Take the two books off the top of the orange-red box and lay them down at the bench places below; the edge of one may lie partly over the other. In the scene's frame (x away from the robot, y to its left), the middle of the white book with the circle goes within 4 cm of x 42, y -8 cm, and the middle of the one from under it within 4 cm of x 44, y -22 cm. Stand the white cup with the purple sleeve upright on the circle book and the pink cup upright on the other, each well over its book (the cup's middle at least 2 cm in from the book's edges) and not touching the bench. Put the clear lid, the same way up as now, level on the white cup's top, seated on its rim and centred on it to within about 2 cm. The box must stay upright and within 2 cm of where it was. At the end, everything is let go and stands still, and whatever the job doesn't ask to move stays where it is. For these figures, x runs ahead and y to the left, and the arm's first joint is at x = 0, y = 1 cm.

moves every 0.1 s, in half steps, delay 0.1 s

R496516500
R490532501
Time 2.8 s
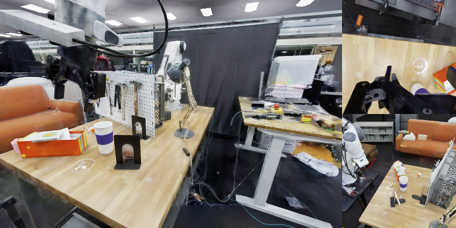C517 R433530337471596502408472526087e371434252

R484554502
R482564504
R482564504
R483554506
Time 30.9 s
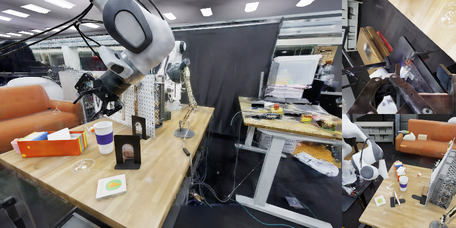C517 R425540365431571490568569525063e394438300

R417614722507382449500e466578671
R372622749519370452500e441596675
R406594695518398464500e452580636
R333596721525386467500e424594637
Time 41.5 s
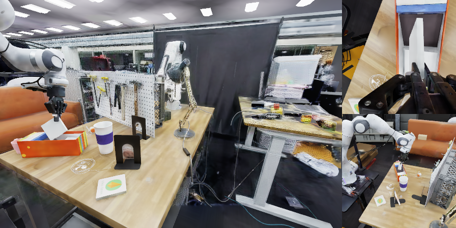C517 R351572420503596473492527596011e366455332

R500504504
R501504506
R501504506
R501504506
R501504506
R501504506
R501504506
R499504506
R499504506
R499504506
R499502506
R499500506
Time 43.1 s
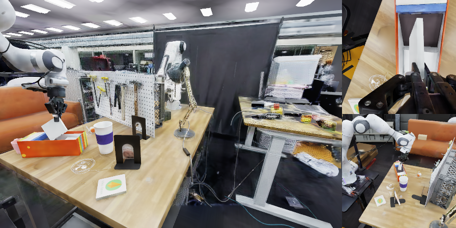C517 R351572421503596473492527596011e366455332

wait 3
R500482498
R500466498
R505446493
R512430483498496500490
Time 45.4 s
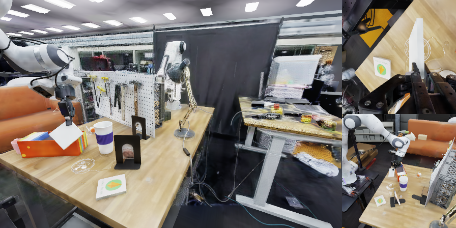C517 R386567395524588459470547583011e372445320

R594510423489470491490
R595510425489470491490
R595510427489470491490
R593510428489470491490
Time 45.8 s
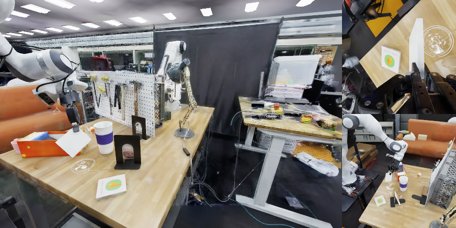C517 R400571385533584456463554576011e374444319

R593510430489470491490
R593510432489470491490
R593510434489470493490
R593508434489470493490
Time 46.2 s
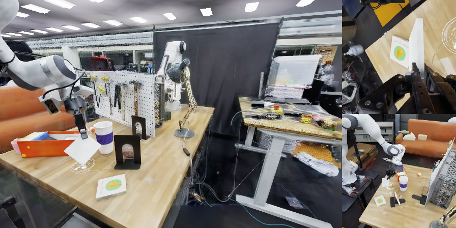C517 R413575378541579455458560568011e376443318

R594508436487470493490
R592508436487470493490
R590508438487470493490
R590510440487470493490
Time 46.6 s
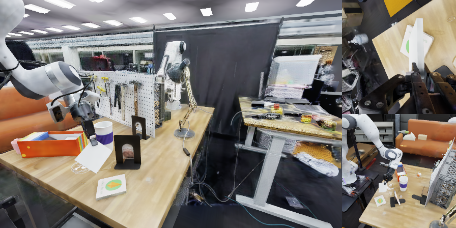C517 R426578370549575456454566560011e378443318

R590512442487470493490
R590514444487470493490
R591518446485470494490
R589520448485470494490
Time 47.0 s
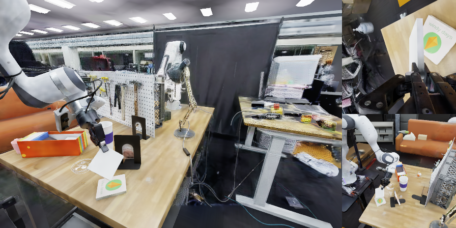C517 R440581364557570458451570552011e381443318

R591522452483470494490
R591524452483472494490
R590524454483472494490
R590524456483472494490
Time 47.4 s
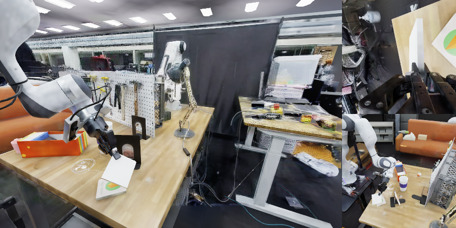C517 R453585358564565460450576542011e384445320

R590524458483472494490
R588524460485472494490
R561518469490480497490
R550522475492482497490
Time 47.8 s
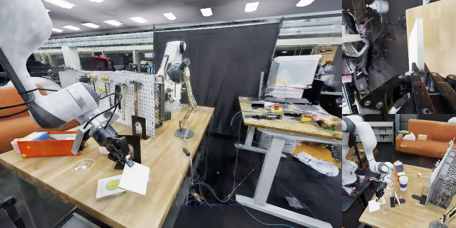C517 R466588352570561463448579531011e387448323

R540524482494484497490
R535522488493486495490
R531526491496488496490
R528526495496490496490
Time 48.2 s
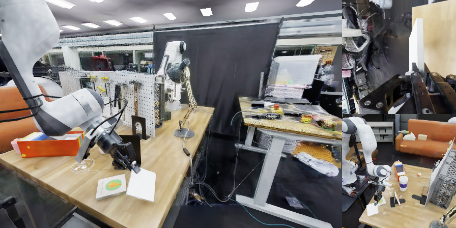C517 R470592350572559464447581527011e389451326

R526526497498490496490
R522520498498490496490
R518518498500492498490
R514516498500492498490
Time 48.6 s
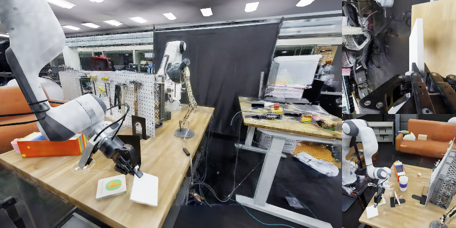C517 R472596349573558464447581525011e390454329

R512516501500494498490
R512512499500494498490
R510510501500494498490
R510508501500494498490
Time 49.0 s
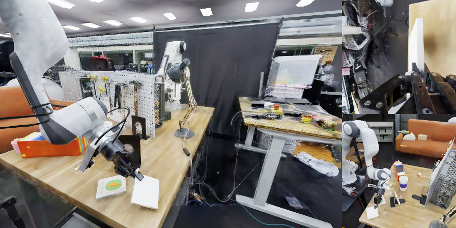C517 R472598349573558465448581525011e391455331

R510504501500494498490
R508502499500494498490
R508500499500492498490
R508498499500492498490
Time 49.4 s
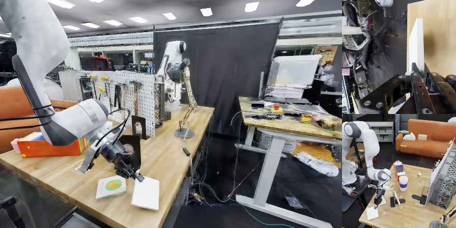C517 R473599349573558465448582525011e391456332

R508498499500494500490
R506496499500494500490
R506496497
R504496496
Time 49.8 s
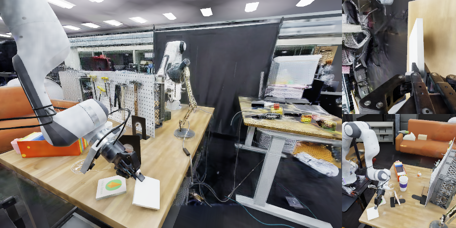C517 R473599350574558466448582524011e391456332

R499498494
R495498494
R495498494
R496498496
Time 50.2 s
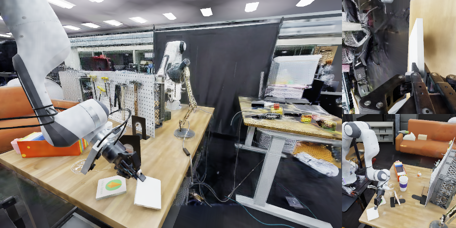C517 R474599349575558467447582523011e391456332

R496496498
R496496498
R496496500
R496496500
R496496500
R496496500
R498496500
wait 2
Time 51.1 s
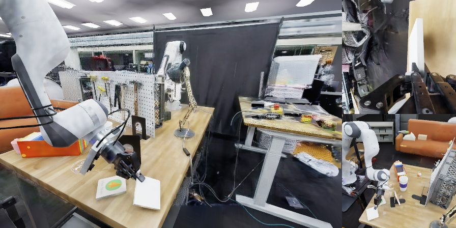C517 R473599349575558467447582523011e391456332

hold
hold
hold
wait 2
R498510500498500500514
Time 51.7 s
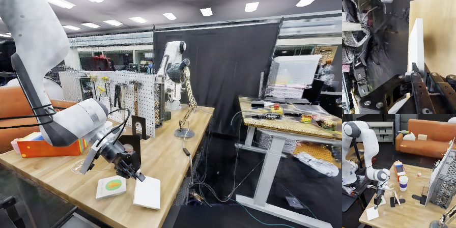C517 R474599349575558467447582524011e391456332

R496518500498500500513
R492532503498500500513
R489544505
R485554508
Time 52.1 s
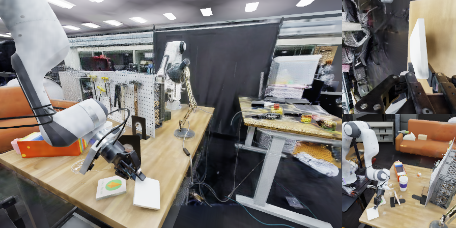C517 R473599349575558467447582523024e391456332

R481558512
R474552519
R469544526
R463528530
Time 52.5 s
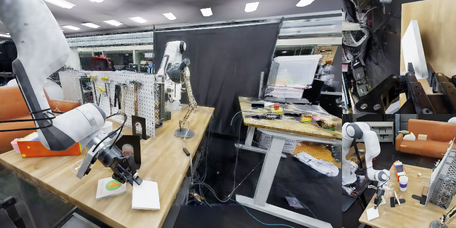C517 R469604350575558467447581522024e390459335

R457516531
R451488531504506498500
R443464532508508499500
R429434536518514502500
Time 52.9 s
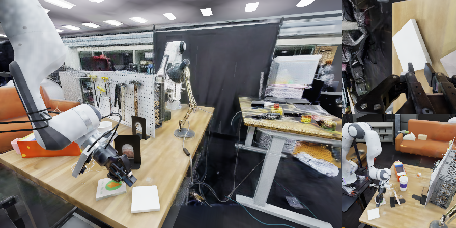C517 R462604354574559468447581524024e387457334

R417412533527518505500
R406396526533522508540
R400388521537522510540
R397386517537524510540
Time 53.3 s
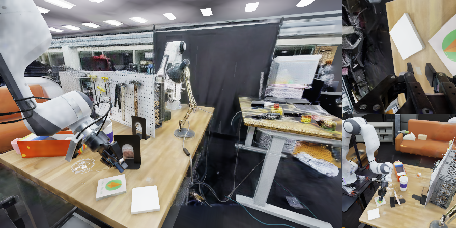C517 R451592361570565472447575540037e383448324

R397388515537524510540
R411406512531522509540
R424424508527518507531
R452454499517512504522
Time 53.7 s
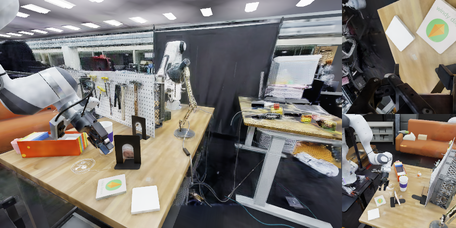C517 R438577366565573478448563558075e380438308

R473478493508508503512
R487494489502508502500
R491502493500506500500
R494504497498506500500
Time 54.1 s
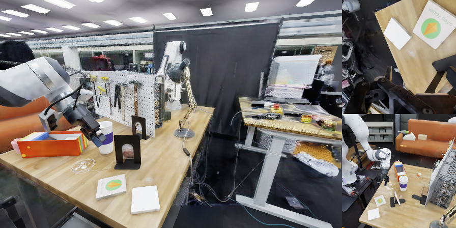C517 R436574365564574480449560561087e380436302

R494502499
R496502500
hold
R502502504
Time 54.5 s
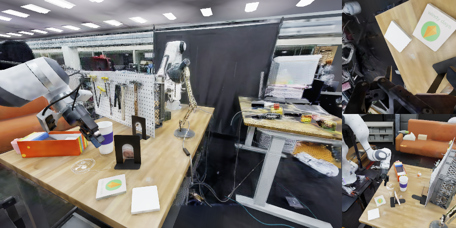C517 R435574364563575479450560562087e380436302

R505502506
R505502506
R505502506
R504502504
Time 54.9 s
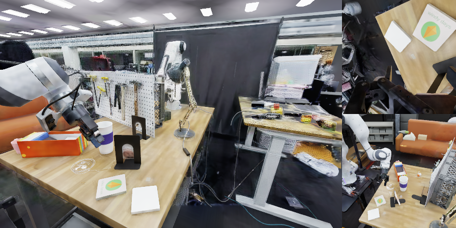C517 R435574364563574478450560562087e380436302

R502504504
R502504502
hold
hold
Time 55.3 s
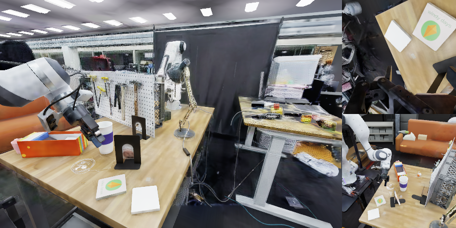C517 R435575365563574478450561562087e380436303

hold
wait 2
R489500513504502502500e498500500
R457504549515506504500e492506515
R406512601527514509500e480514536
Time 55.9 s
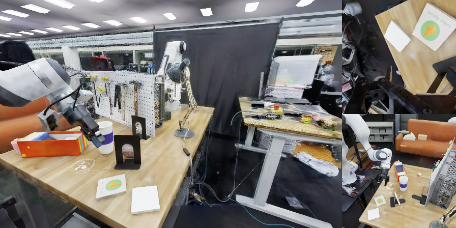C517 R434575366563575478450560562087e379436304

R342522656542522514500e466526562
R268536698551530523500e451538586
R315534653538524518500e460536575
R269544656539530526500e449546584
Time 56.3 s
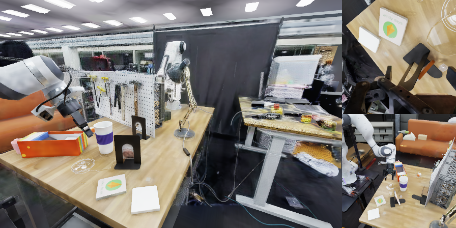C517 R406576389552584489454539579087e374439310

R217550653540538536500e439554587
R277538619531532529500e453544567
R221536613530536537500e439554571
R180536595525542546500e433560568
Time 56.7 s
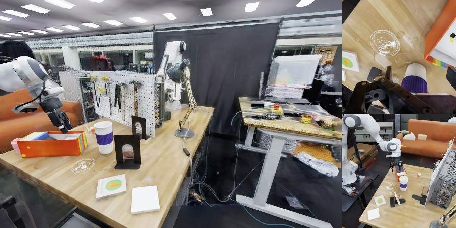C517 R368582406536593496462518591087e366445320

R254526571520534536500e447548552
R230522555514536539500e441552551
R236516537508538539500e442554544
R245510526507538542500e444552540
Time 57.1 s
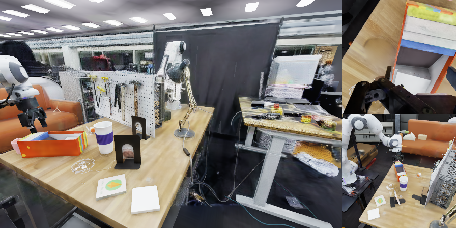C517 R324584413514599499477504597087e358451326

R303508517503528532500e455542531
R387508516502518518500e472530519
R458508519503512508500
R494506521504508502500
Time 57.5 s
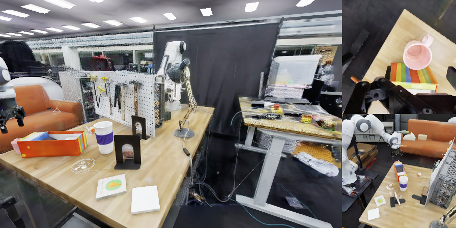C517 R299585414500600498487502599087e353456329

R504504518504506500500
R503502514
R503502512
R503502510
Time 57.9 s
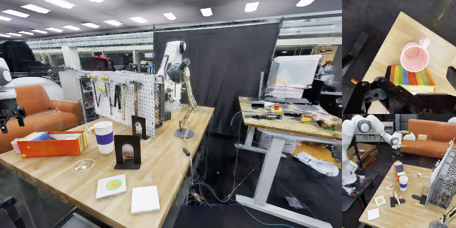C517 R300585415500600499489501599087e353456330

R503502506
hold
hold
hold
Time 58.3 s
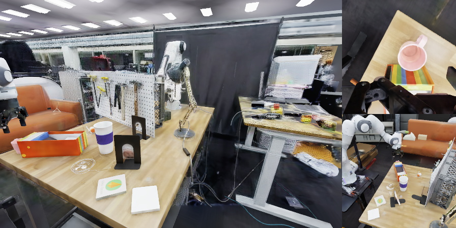C517 R300585416500600500490500599087e353457330

hold
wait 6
R502516498
R502534498
R504554496
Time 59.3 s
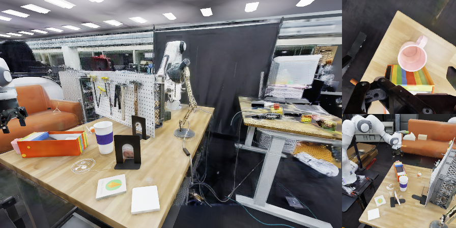C517 R300586416500600500490500599087e352458331

R506568495
R505568493
R506560495
R504546496
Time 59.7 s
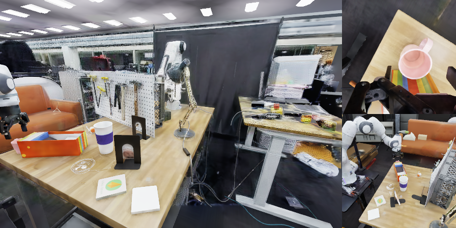C517 R300595415499600499490501599087e351461333

R502534498
R502524500
R502520500
R502520502
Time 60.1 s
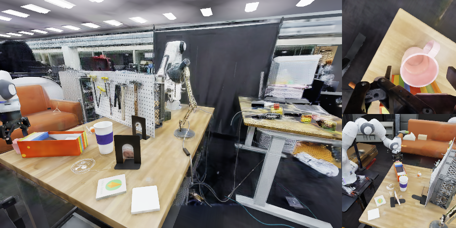C517 R300600415499600499490501599087e350463335

R502520502
R502520502
R502518502
R500514502
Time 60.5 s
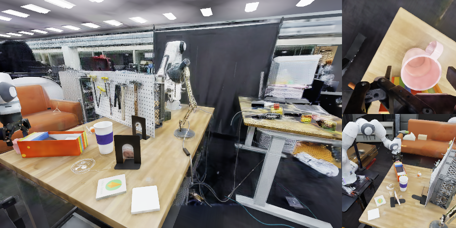C517 R300602414499600499490501599087e350464336

R500508504
R500504504
R500502504
R500502504502500498460
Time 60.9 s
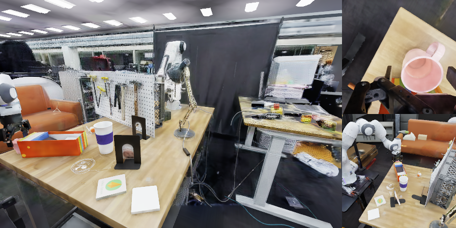C517 R300603414499600499490501599087e350465336

R502504504502500498460
R500504502500500500460
R500504502500500500460
R500502500500500500460
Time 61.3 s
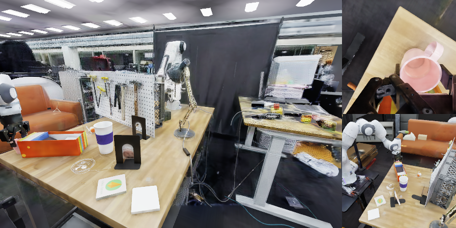C517 R300603415500600500490500599063e350465336

R500502500500500500460
R500502500500500500460
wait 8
R500486500
R500468500
R500436500
R502404498
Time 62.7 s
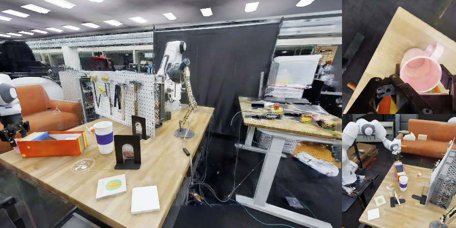C517 R300602416500600501490499599063e350464336

R505368491
R510340485
R523340473
R534352464
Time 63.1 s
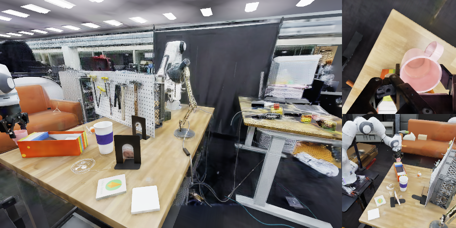C517 R300587419501600503490497599063e352458331

R559390447494500503490
R579422433492498503490
R585448426492496503490
R590464422492496503490
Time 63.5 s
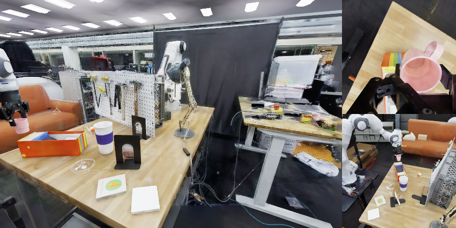C517 R309575417502600503491497600063e356450324

R590470422492496505490
R590474424495496507490
R595474425497496506490
R596474425499496506490
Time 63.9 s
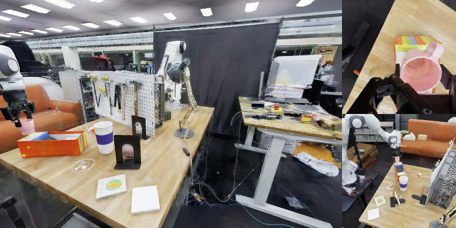C517 R320574411503600500491500600063e361446320

R595474427499496506490
R595474427499496506490
R595474427501496506490
R593476430501496506490
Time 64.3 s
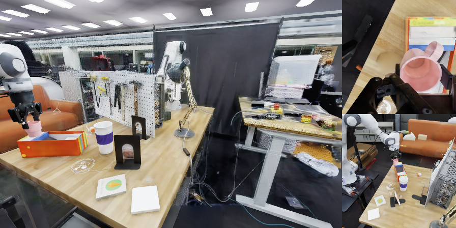C517 R336574405503600500491501600063e366441313

R593478428501496506490
R593480430501496506490
R591480430501496508490
R589484432501496508490
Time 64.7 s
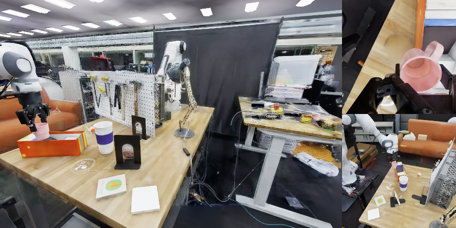C517 R348574400503600500491501600063e369438308

R589488432501496506490
R587490434501498506490
R585492434501498506490
R585494434503498506490
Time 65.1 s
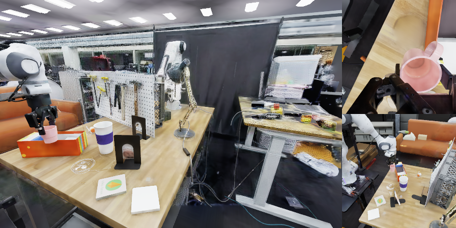C517 R364576393503600499491501600063e372436303

R584494437503496506490
R583496435503496506490
R584496437503496506490
R582496437503496508490
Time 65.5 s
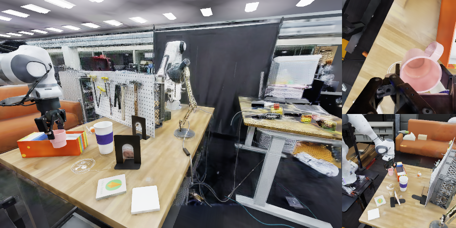C517 R378578387503600499491501600063e375435300

R582496439503498508490
R582496439503498506490
R580496441503498506490
R580496441503496506490
